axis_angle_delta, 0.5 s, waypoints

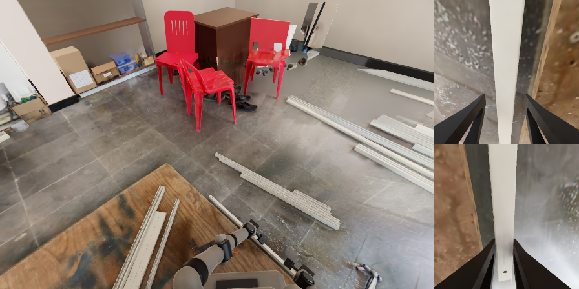R 187 -363 19, 10 -13 -99, 69 -71 16, 20. L 451 -107 18, 21 -2 -98, -70 70 -17, 45. Camera -48 72 1340, 70 1 -71, -1 -100 -3

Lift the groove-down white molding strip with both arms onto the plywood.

right position: 0.1 -0.1 0.1; rotation: 0.11 -0.89 0.45 0.6; gripper: 0.0
left position: -0.2 -0.4 -0.3; rotation: -0.10 0.23 -0.97 0.6; gripper: 0.0
